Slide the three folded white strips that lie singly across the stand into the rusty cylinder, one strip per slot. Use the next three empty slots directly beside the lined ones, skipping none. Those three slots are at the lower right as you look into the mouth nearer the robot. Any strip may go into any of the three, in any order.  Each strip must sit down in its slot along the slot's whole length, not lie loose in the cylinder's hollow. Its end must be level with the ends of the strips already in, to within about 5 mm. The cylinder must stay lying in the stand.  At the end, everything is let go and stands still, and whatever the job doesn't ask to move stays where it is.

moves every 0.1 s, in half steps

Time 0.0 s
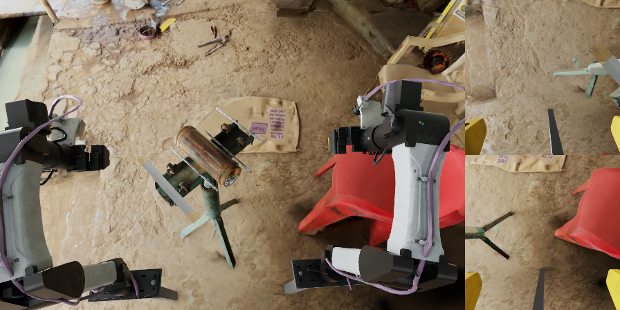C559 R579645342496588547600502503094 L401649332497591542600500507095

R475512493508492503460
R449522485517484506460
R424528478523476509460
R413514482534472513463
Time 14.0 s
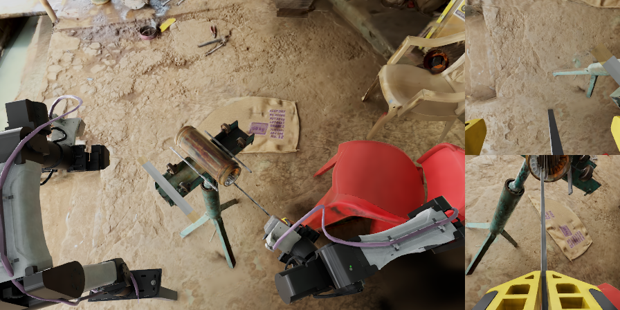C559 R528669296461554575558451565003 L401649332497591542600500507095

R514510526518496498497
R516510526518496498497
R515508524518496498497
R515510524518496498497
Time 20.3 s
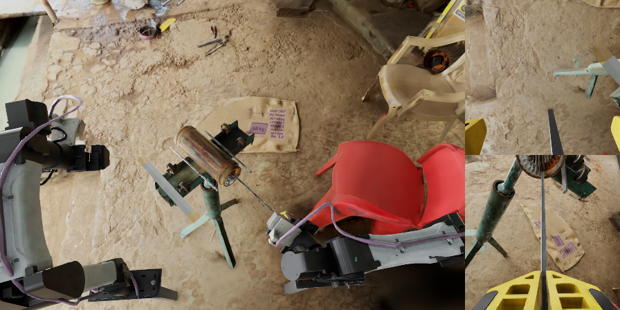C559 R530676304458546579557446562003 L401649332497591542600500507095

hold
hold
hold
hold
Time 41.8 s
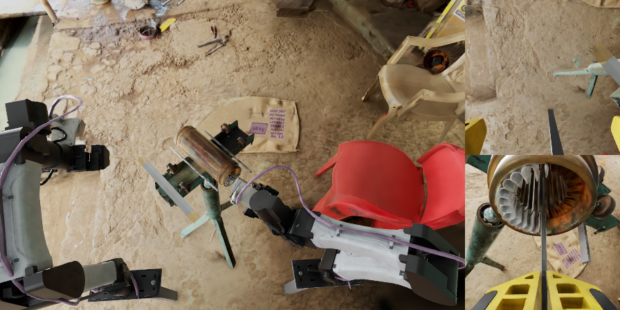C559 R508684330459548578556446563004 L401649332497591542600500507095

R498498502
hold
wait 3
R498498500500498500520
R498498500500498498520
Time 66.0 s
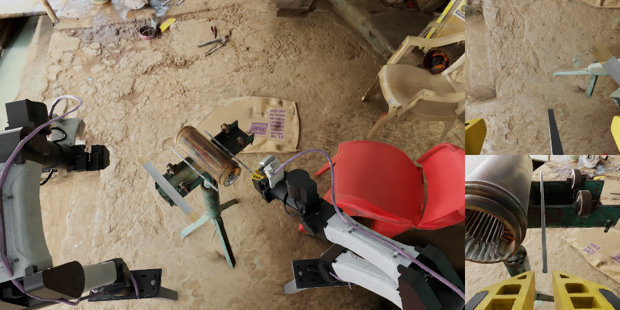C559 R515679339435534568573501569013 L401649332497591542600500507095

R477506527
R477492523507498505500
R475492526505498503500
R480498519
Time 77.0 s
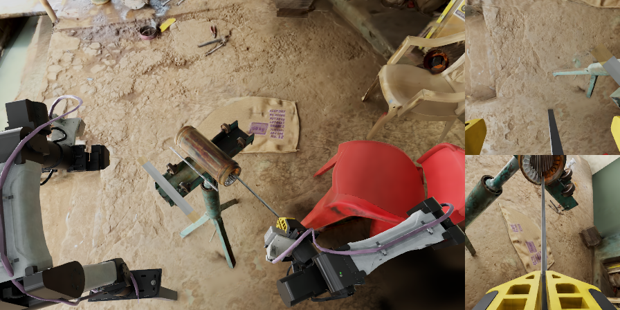C559 R531675301461535585544425550003 L401649332497591542600500507095

R507510505
R505508503
R502504502
R498504502
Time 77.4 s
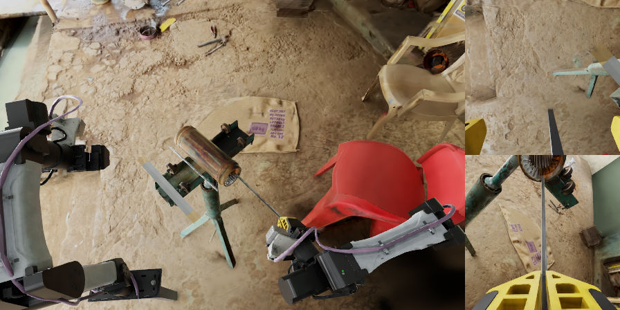C559 R531676301461534585544426550003 L401649332497591542600500507095

hold
R498502502
R496502501
R496502501
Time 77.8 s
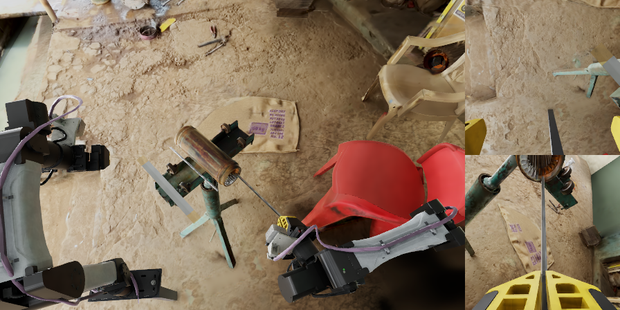C559 R531676302461534586544425550003 L401649332497591542600500507095

R496504501
R496504501
R496504501
R496504499
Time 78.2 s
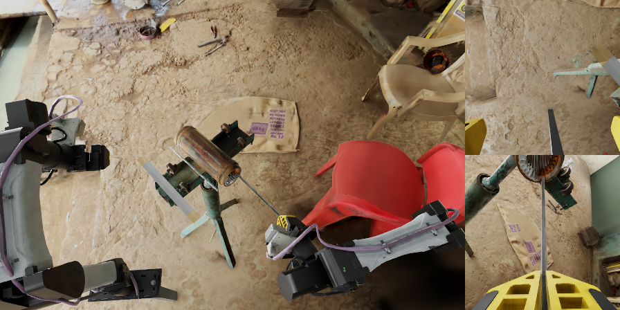C559 R531676303461534586544425549003 L401649332497591542600500507095

R497504496
R497504496
R497504496
R498504498
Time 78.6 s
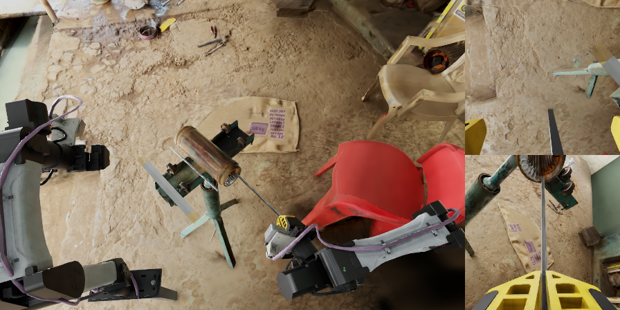C559 R531676302461534585544425550003 L401649332497591542600500507095

hold
hold
hold
hold
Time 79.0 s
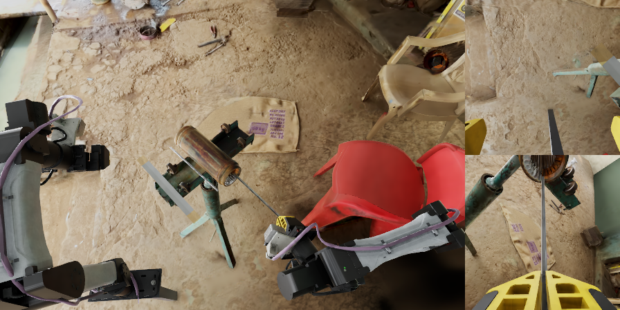C559 R530676302460535585543426551003 L401649332497591542600500507095

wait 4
R498500500
hold
R498500500
R498502500
R498502502
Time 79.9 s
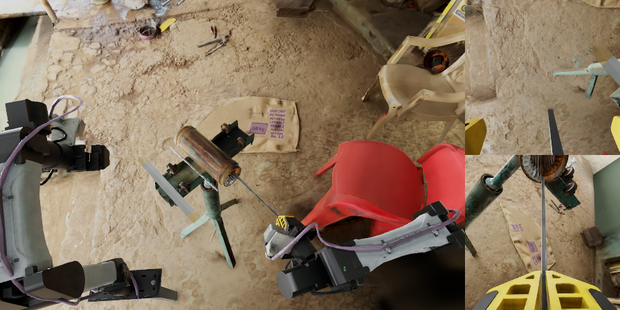C559 R530676302461535585544426551003 L401649332497591542600500507095

hold
hold
hold
hold
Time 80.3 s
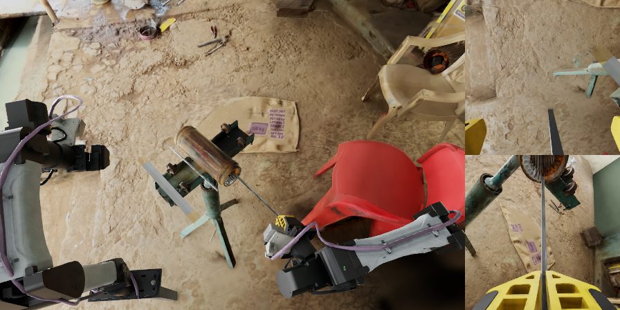C559 R530676303461535585544426551003 L401649332497591542600500507095

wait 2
R500498500
hold
R498498502
R498498502
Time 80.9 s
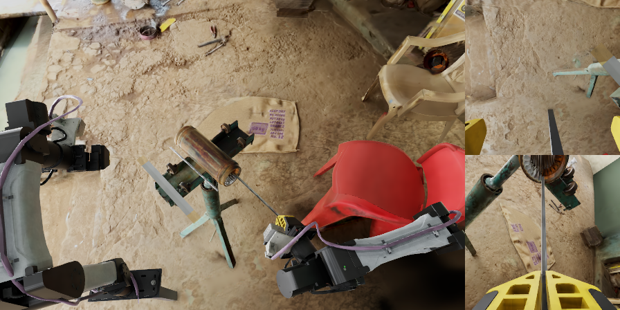C559 R530676303461535585544426551003 L401649332497591542600500507095

hold
hold
hold
hold
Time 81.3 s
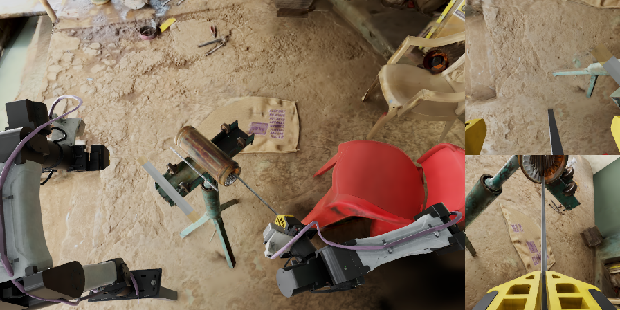C559 R530676303461535585544426551003 L401649332497591542600500507095

hold
hold
R500498502
R498498502
R498498502
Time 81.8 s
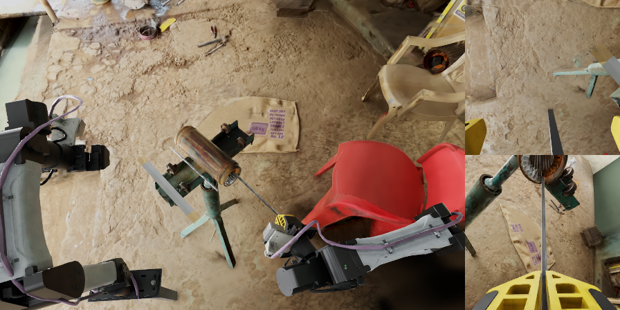C559 R530676303461535585544426551003 L401649332497591542600500507095

hold
hold
hold
hold
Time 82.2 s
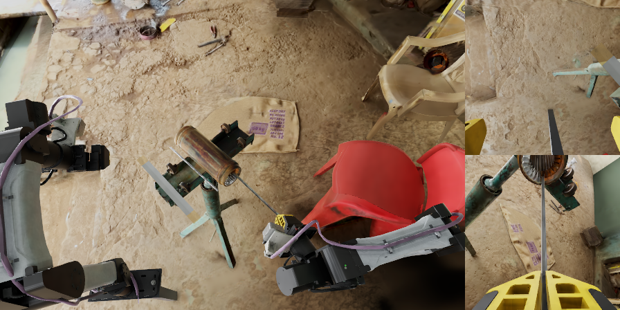C559 R530676303461535585544426551003 L401649332497591542600500507095

hold
R500502502
hold
R500502502
R498500502
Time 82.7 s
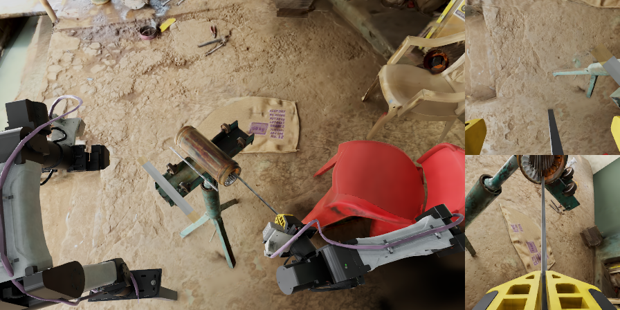C559 R530676303461535585544426551003 L401649332497591542600500507095

hold
R500502502
R498502502
R500502500
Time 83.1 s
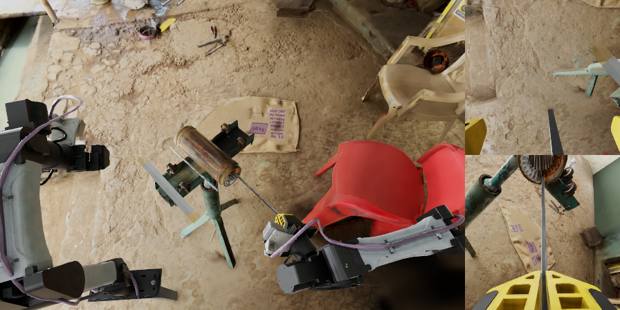C559 R530676304461535585544426551003 L401649332497591542600500507095

R500500500
hold
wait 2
R503500495
R507500493
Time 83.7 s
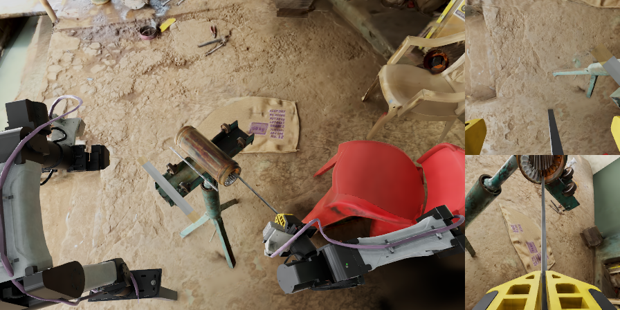C559 R530676304461535585544426551003 L401649332497591542600500507095

R511500490
R513496490
R511492494
R508492499
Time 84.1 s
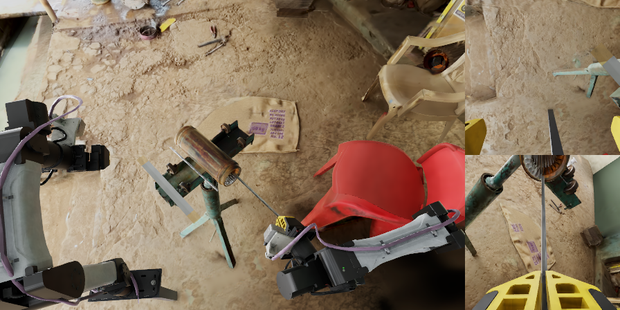C559 R530677302461535585544426551003 L401649332497591542600500507095

R504492501
R504492501
R502492502
R502492502
R501492504
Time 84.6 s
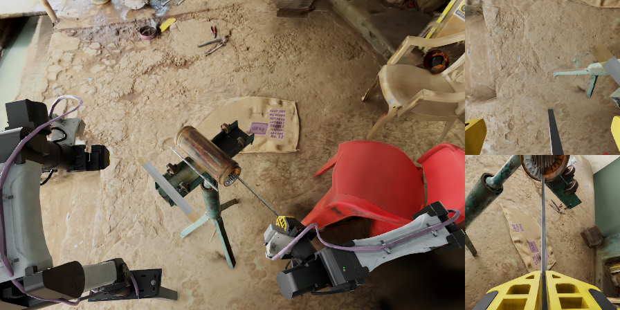C559 R530677302461535585544426551003 L401649332497591542600500507095

R501492504
R500492502
R500494502
R502494500
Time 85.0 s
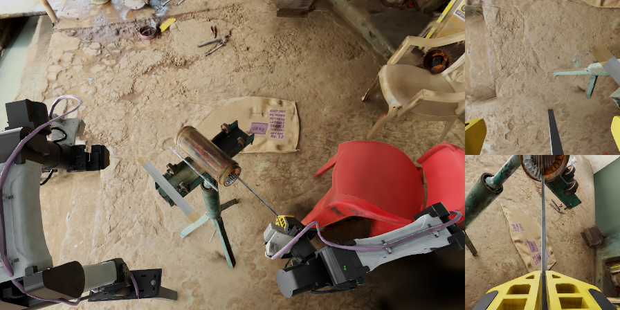C559 R530677303461535585544426551003 L401649332497591542600500507095

R502494502
R502494502
R502494500
R500496500
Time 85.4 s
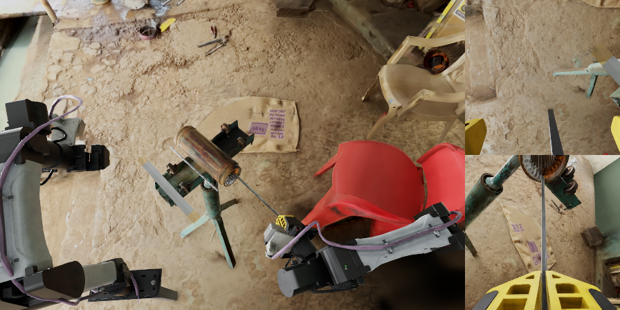C559 R530677303460535585544426551003 L401649332497591542600500507095

hold
R500496500
R500496500
hold
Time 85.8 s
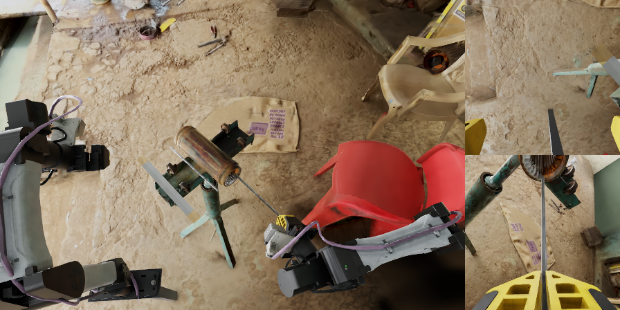C559 R531677303461535585543426551003 L401649332497591542600500507095

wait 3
R498498500
R498496502
R496494503
R496494501
R496494501
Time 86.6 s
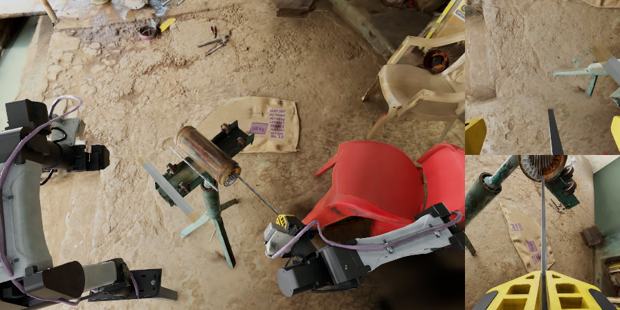C559 R530676303461535585544426551003 L401649332497591542600500507095

R496496501
hold
hold
hold
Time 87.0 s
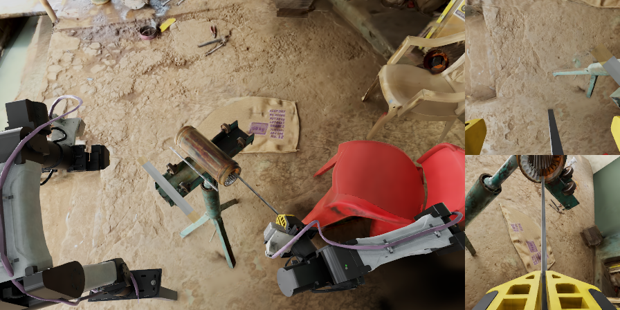C559 R530676303461535585544426551003 L401649332497591542600500507095

R496500501
hold
hold
R498502500
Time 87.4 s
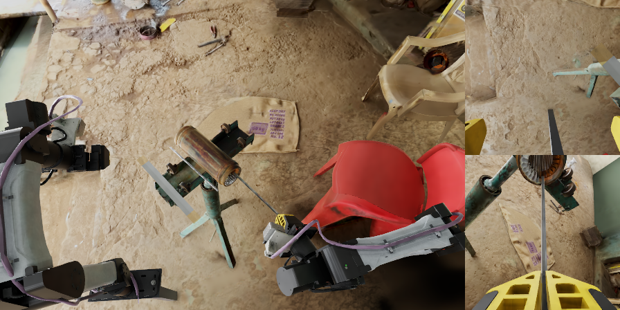C559 R530675303461535585544426551003 L401649332497591542600500507095

hold
hold
R500504500
R500504500
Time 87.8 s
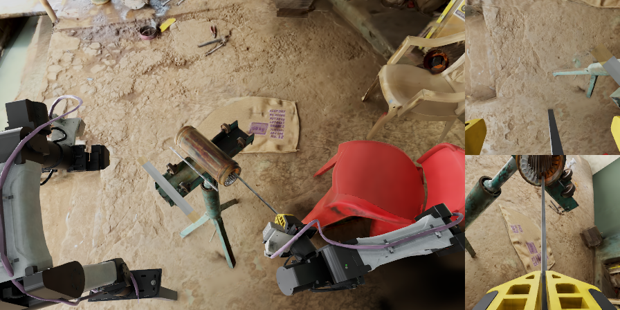C559 R529675303460535585544426551003 L401649332497591542600500507095

R500504500
R500506500
R502506500
R502504500
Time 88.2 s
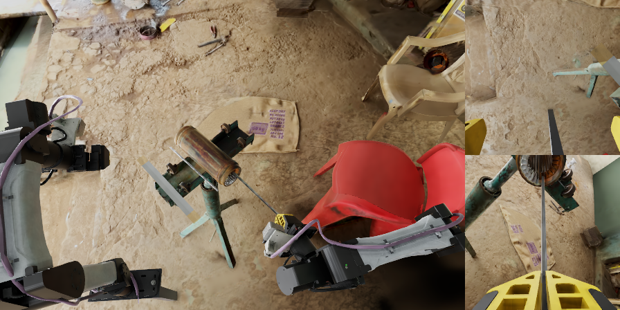C559 R529675303460535585544426551003 L401649332497591542600500507095

R502504500
R502504502
R502504502
hold
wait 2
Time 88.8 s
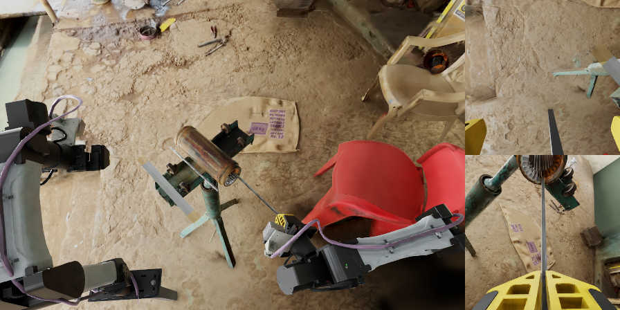C559 R530676303461535585544426551003 L401649332497591542600500507095

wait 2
R498502500
hold
R498502502
hold
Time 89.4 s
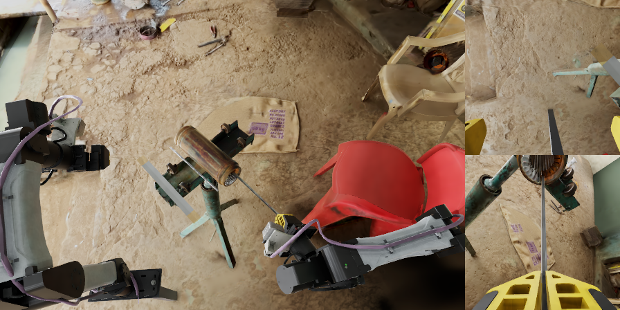C559 R530676304461535585544426551003 L401649332497591542600500507095

hold
hold
hold
hold
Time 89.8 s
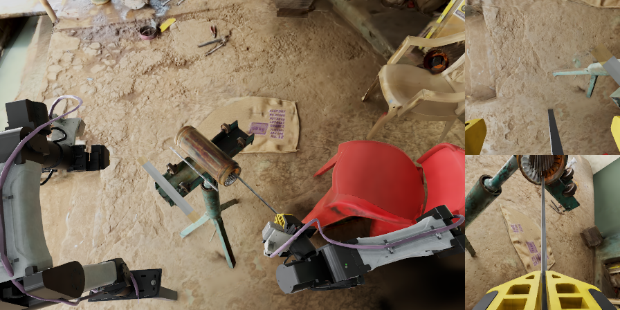C559 R529676304461535585544426551003 L401649332497591542600500507095

hold
R500502502
R498502502
R499502504
hold
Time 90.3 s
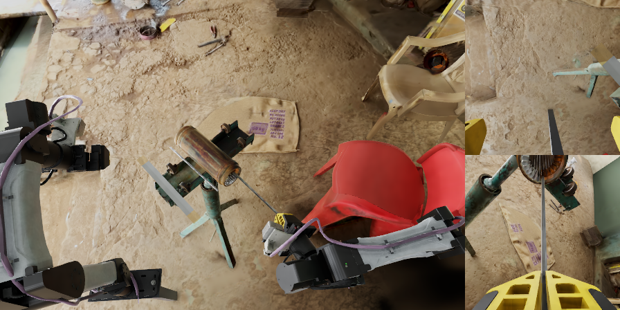C559 R529676304461535585544426551003 L401649332497591542600500507095

hold
R496500501
R496500503
R496500503
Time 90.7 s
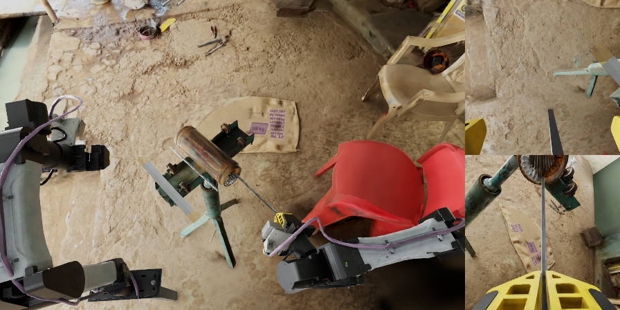C559 R529676305461535585544426551003 L401649332497591542600500507095

hold
hold
hold
hold
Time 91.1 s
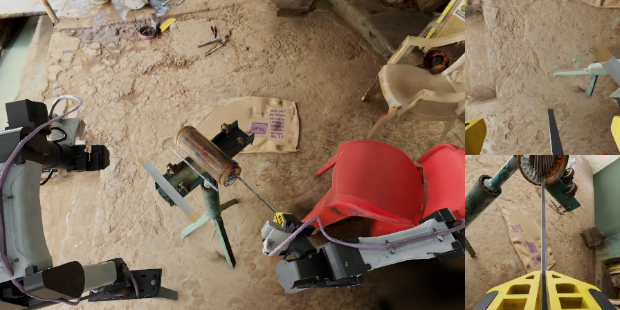C559 R529676305461535585544426551003 L401649332497591542600500507095

hold
R500502502500500500509
R499502504
R499502506
R495502507
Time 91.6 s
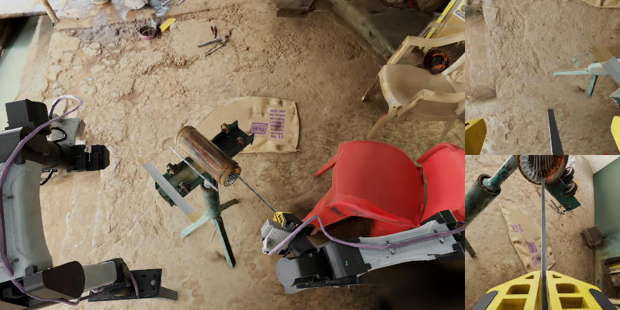C559 R529677305461535585544426551003 L401649332497591542600500507095

R493502509
R491504509
R489504512
R489502512
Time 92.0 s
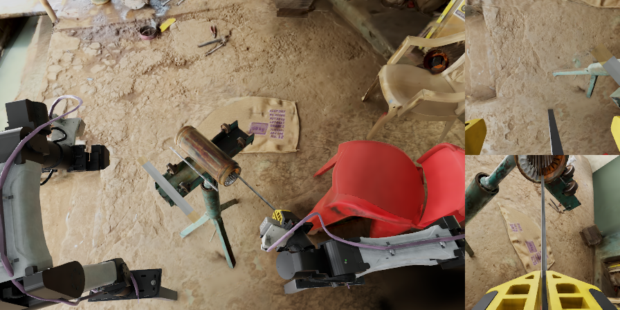C559 R528678307462535585544426550003 L401649332497591542600500507095

R489500510
R487500508
R487500510
R487500508
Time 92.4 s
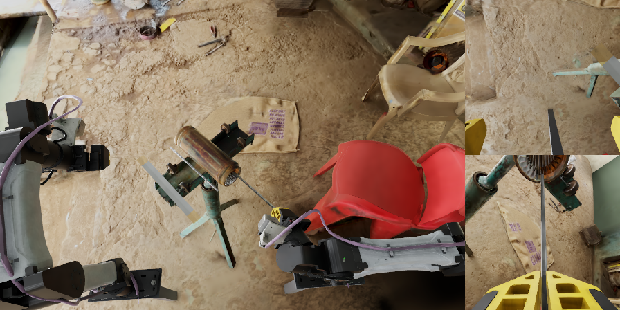C559 R528679309462535586543425550003 L401649332497591542600500507095

R487500508
R485500510501494504500
R487500508501496504500
R485498508501494504500
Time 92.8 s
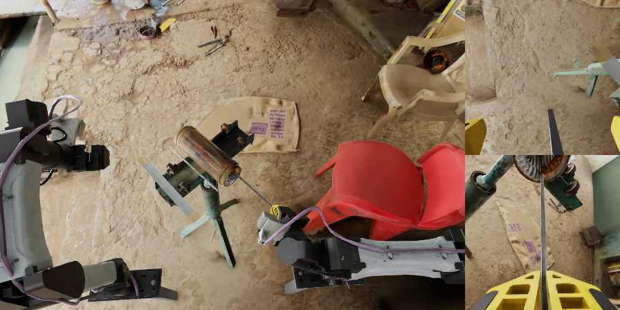C559 R527679311462535585543425550003 L401649332497591542600500507095

R481496509
R485498506
R483496506
R479496507
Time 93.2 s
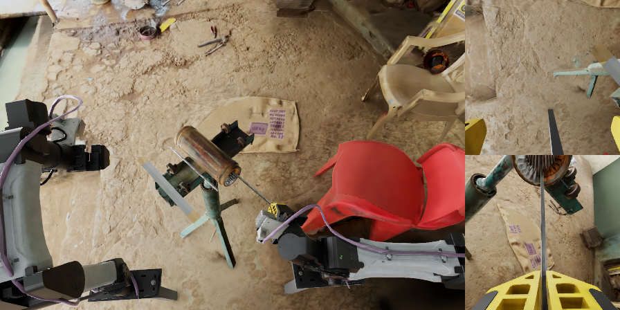C559 R526680313461535585543425550003 L401649332497591542600500507095

R483498506
R484498502
R488496500
R490496499
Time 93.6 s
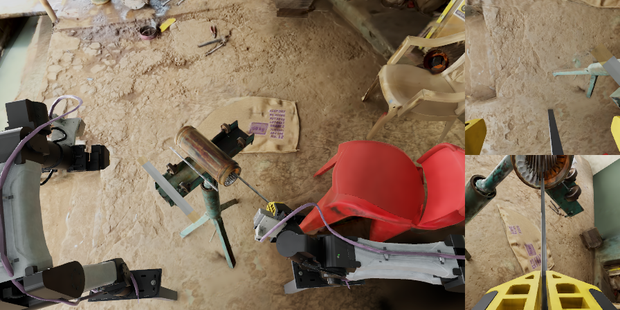C559 R525680313461535585543425551003 L401649332497591542600500507095

R492498499
R492498499
R494498499
R496500499
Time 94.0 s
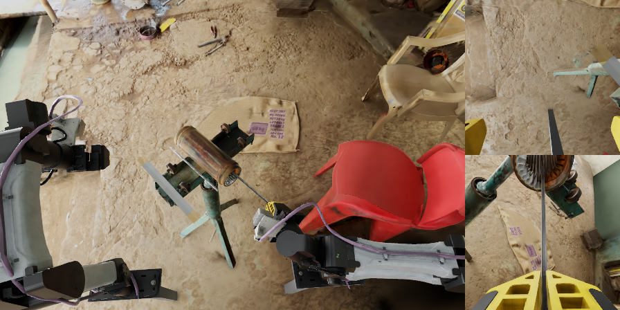C559 R524679313460535585543425551003 L401649332497591542600500507095

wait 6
R496498501
R496496503
R495494505
R493492507
R489494510
R485492510
